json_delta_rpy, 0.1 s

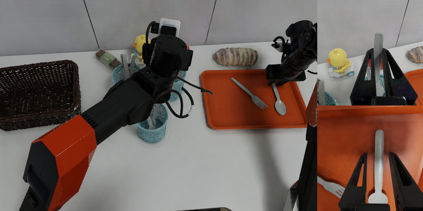R 447 -429 18, 16 -1 -99, -10 -100 0, 26. L 463 -73 231, 93 -27 -23, -28 -96 -1, 9. Camera 30 -2 661, 49 -4 -87, -8 -100 0

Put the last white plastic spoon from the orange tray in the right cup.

{"right": {"rotation": {"roll": -0.1, "pitch": -0.3, "yaw": 0.1}, "grip": 0.00}, "left": {"position": {"x": 1.4, "y": -2.3, "z": -18.4}, "rotation": {"roll": 1.5, "pitch": 1.4, "yaw": 0.0}, "grip": 0.00}}
